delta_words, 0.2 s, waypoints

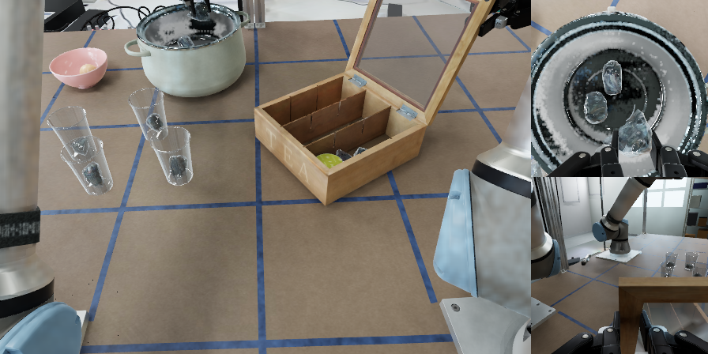R 333 294 621, -80 29 -52, -55 0 84, 24. L -157 366 887, 1 100 0, 84 0 54, 34. Camera 534, -2 71 70, 100 3 0

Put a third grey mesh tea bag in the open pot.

R left 10 up 5 near 5 tipaway 2 tipright 3 close 24 L left 2 down 20 away 3 tipaway 0 close 34
